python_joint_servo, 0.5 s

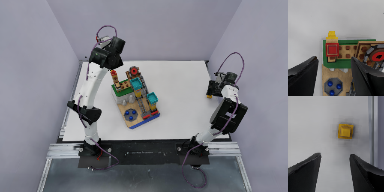R joints -30 98 69 -30 -13 -19, 358 -481 93, 57 -7 -82, -13 -99 -1, 45. L joints -27 111 142 -84 -35 -43, 395 183 340, 70 28 -66, 43 -90 8, 56. Camera -173 14 950, 51 -2 -86, -1 -100 1
right.servo_j([-0.529, 1.703, 1.203, -0.515, -0.225, -0.328])
right.gripper.move(0.045)
left.servo_j([-0.469, 1.943, 2.482, -1.460, -0.613, -0.752])
left.gripper.move(0.056)

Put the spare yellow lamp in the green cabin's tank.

right.servo_j([-0.546, 1.765, 1.268, -0.495, -0.205, -0.298])
left.servo_j([-0.469, 1.953, 2.490, -1.472, -0.616, -0.757])
left.gripper.move(0.055)
